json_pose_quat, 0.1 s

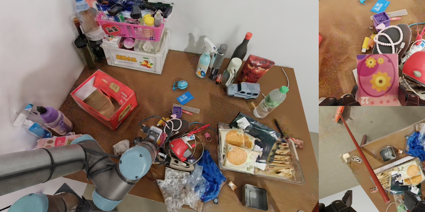R 372 -372 434, 47 -1 -88, 3 100 1, 88. L 413 161 92, 44 15 -88, 17 -98 -8, 68. Camera 231 5 809, 42 30 -86, 58 -81 0
{"right": {"position": [0.372, -0.372, 0.434], "rotation": [0.240, 0.016, 0.971, 0.000], "gripper": 0.088}, "left": {"position": [0.413, 0.161, 0.092], "rotation": [0.061, -0.968, -0.073, -0.233], "gripper": 0.068}}

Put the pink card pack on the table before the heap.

{"left": {"position": [0.402, 0.162, 0.088], "rotation": [0.055, -0.973, -0.082, -0.210], "gripper": 0.028}}
